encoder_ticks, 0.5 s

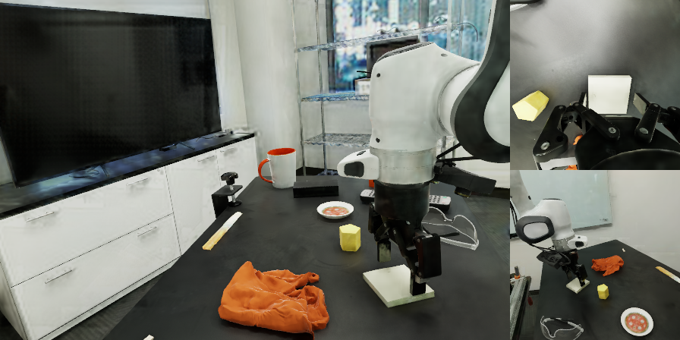R joints 1 8 -4 -165 -4 173 -25, 344 -9 20, 0 0 -100, -44 90 0, 88. Camera 403 488 362, 29 -91 -29, -96 -27 -11
2062,2137,2002,169,2008,4021,1758,88

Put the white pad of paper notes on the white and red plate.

2060,2176,2006,182,2012,4044,1756,88
